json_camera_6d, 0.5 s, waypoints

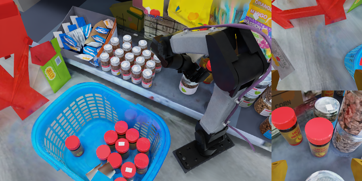R 249 -95 813, 77 4 63, 39 75 -53, 77. L -472 64 457, -21 13 97, 91 -34 25, 93. Camera 735, 0 -57 -82
{"right": {"position": [0.249, -0.095, 0.813], "rotation": [0.496, -0.658, -0.567, 0.392, 0.752, -0.530], "gripper": 0.077}, "left": {"position": [-0.472, 0.064, 0.457], "rotation": [-0.364, -0.930, 0.043, 0.907, -0.343, 0.246], "gripper": 0.093}}

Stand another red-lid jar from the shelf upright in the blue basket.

{"right": {"position": [0.264, -0.105, 0.833], "rotation": [0.498, -0.657, -0.566, 0.400, 0.753, -0.522], "gripper": 0.078}, "left": {"position": [-0.472, 0.064, 0.457], "rotation": [-0.364, -0.931, 0.043, 0.907, -0.343, 0.246], "gripper": 0.093}}
